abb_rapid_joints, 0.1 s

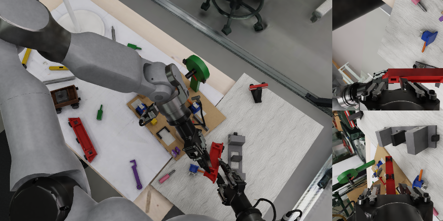R joints -84 69 17 128 131 -19 49, 330 32 116, 44 77 -46, -58 -14 -80, 40. L joints 135 32 -70 -112 86 -19 -37, 300 49 151, -18 -79 -59, 75 28 -60, 24. Camera 91 35 1016, 29 24 -93, 64 -77 0
T_ROB_R: MoveAbsJ [-83.6,69.2,17.3,127.6,131.5,-19.4,48.6], vmax, fine, tool0;
T_ROB_R: g_MoveTo 40.2;
T_ROB_L: MoveAbsJ [134.9,32.0,-69.9,-111.6,86.4,-18.6,-37.3], vmax, fine, tool0;
T_ROB_L: g_MoveTo 23.9;

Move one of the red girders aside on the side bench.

T_ROB_R: MoveAbsJ [-83.6,69.1,17.2,127.6,131.5,-19.4,48.6], vmax, fine, tool0;
T_ROB_R: g_MoveTo 35.2;
T_ROB_L: g_MoveTo 0.0;
